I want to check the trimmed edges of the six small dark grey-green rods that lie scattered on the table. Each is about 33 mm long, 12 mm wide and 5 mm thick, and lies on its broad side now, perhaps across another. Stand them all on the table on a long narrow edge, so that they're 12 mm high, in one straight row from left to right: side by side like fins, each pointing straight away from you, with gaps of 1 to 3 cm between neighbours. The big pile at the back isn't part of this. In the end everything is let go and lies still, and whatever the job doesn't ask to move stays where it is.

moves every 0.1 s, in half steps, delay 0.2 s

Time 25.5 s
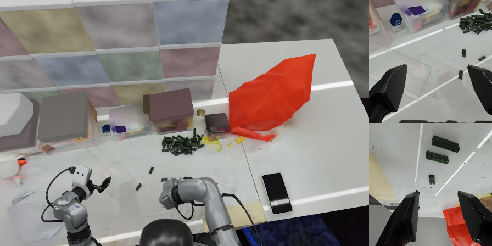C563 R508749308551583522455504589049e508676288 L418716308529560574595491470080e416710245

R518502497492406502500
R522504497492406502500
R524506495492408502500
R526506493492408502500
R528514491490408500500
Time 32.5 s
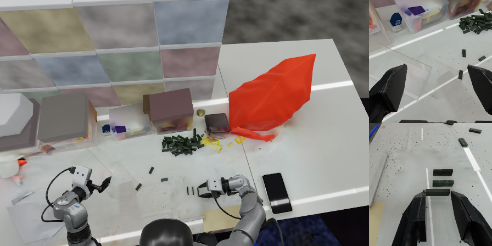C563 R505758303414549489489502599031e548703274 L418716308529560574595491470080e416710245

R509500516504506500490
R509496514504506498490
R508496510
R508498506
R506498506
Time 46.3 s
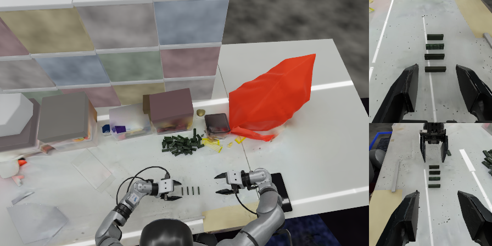C563 R521739306413549492491500600049e558689272 L489751300588547506507500400049e429716260

L473490511538540554500
L467500512541544560500
L465508516545548564500
L463510518545548564500
L461512520547548564500
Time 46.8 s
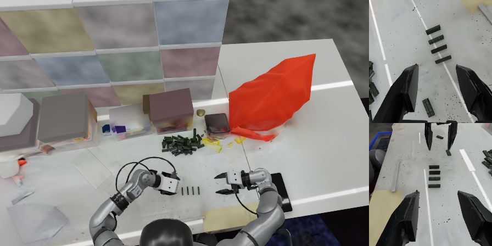C563 R521739306413549492491500600049e558689272 L486745303568573498474522406049e427707268

L461508522547548564500
L461506526549548564500
L463504526549548564500
L463512526549548562500
L465518528549548562500e519496513
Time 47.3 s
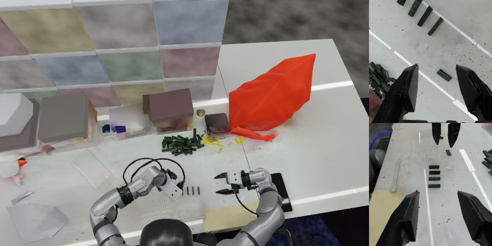C563 R521739306413549492491500600049e558689272 L478746306529595509430527434049e430699276

L467522528545544556500
L473522529544540550500
L477518527534530538500
L485514521527522527500
L489504518515510515500
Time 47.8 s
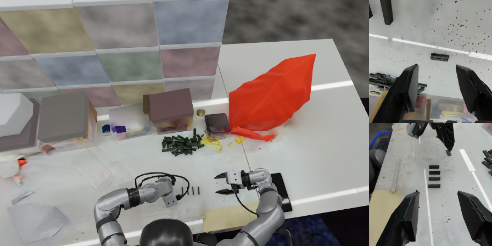C563 R521739306413549492491500600049e558689272 L472751310497594534405508469049e433698278

L493498516510504508500
L495494514506500502500
L497494514506498502500
L497492514506498500500
L497492514506498500500
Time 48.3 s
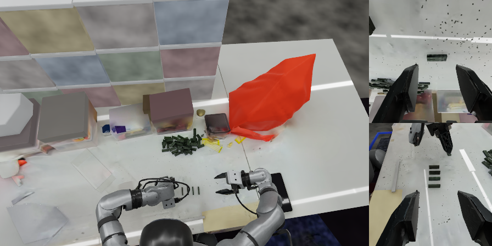C563 R521739306413549492491500600049e558689272 L471753311492591540403501477049e435698279

L498494510
L498496508
L498496506
L500498504
hold
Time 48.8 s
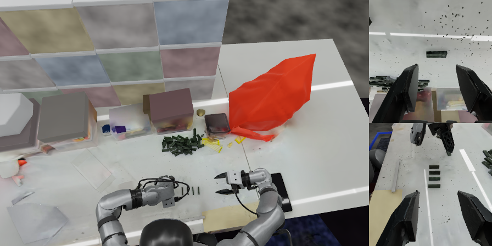C563 R521739306413549492491500600049e558689272 L471753312491590542403501477049e435698279

hold
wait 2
L500512498500502500500
L498524496500504500500
L498532494
L498532492
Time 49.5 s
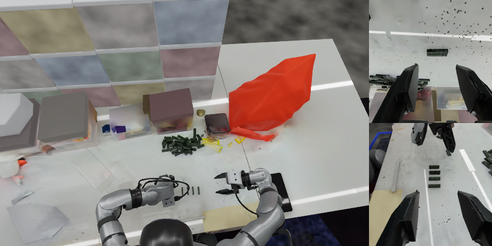C563 R521739306413549492491500600049e558689272 L471753313491590543403502477049e435699279

L498524494
L496518494
L496514492
L498512492
L500510492
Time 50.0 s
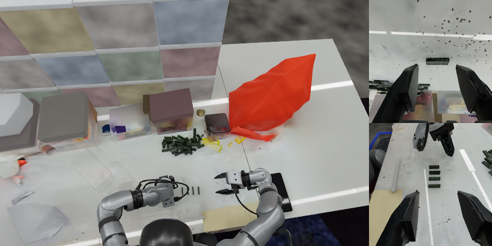C563 R521739306413549492491500600049e558689272 L471756313492589544403502478049e435700278

L500508492
L500508492
L498508492
L498508492
L498504496
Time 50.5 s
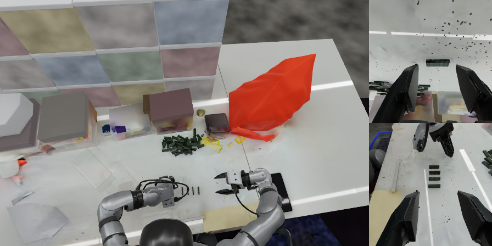C563 R521739306413549492491500600049e558689272 L471757313492590544403502478049e435701278

hold
hold
hold
L500500500500500500467
L500500500500500500467
L500500500500500500478
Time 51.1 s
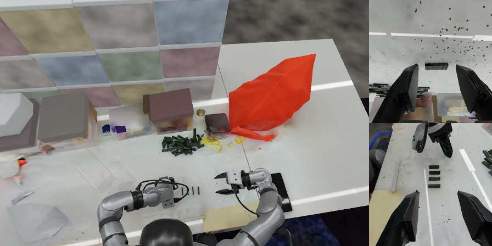C563 R521739306413549492491500600049e558689272 L470758312492590543403501478043e435701278

L500500500500500500487
L500500500500500500487
L500500500500500500487
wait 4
L500484500
L500468500
L504452496492494492490
L510446494487488481490
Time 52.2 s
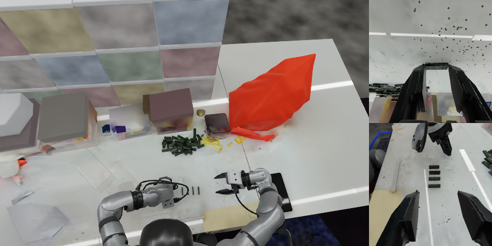C563 R521739306413549492491500600049e558689272 L470757312491590543402501478029e435700278

L515454489476474467490
L521462485470466457490
L525474483462456446490
L527482481457452438490
L527488481453448436490
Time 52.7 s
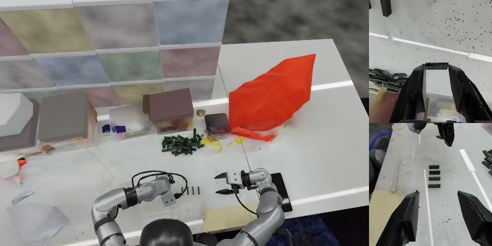C563 R521739306413549492491500600049e558689272 L472749310502596529409514462029e431697277

L525488485453446434490
L529488485455446434490
L527486487455446436490
L527488489455446436490
L524492491455446436490
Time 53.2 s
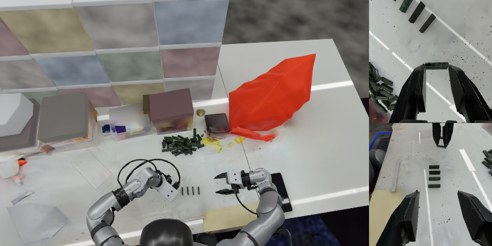C563 R521739306413549492491500600049e558689272 L476749304540592503442528424029e426701272

L522500491457446436490
L524504491457448434490
L524508495463454440490
L520508499466458446490
L514506503476468461490
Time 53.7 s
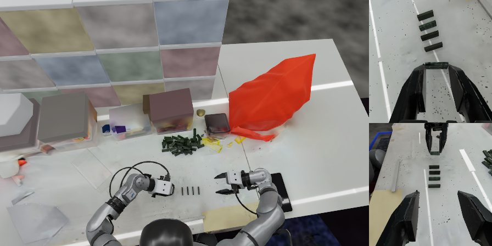C563 R521739306413549492491500600049e558689272 L481752299576565498488512402029e425709264

L510504500483476471490
L506508502493488484490
L502514502496494490490
L502514502
L500512500
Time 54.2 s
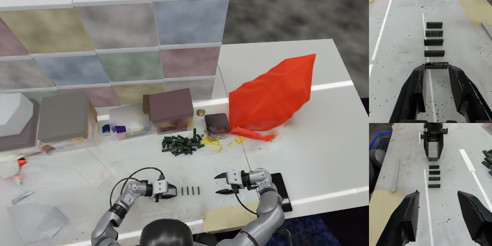C563 R521739306413549492491500600049e558689272 L484755299588547506508497400029e427715259

L500506498
hold
hold
hold
L500500498500500500521
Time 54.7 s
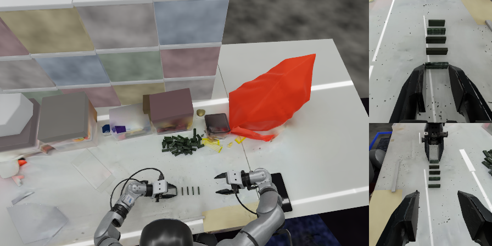C563 R521739306413549492491500600049e558689272 L484757299589545507509498400029e429716259

L500500498500500500521
L500500498500500500516
hold
hold
hold
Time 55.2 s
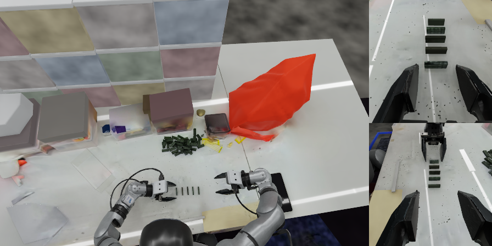C563 R521739306413549492491500600049e558689272 L484757299589545507509497400048e429716259

hold
L500484500
L500468500
L492454502502504510500
L484448503505506520500
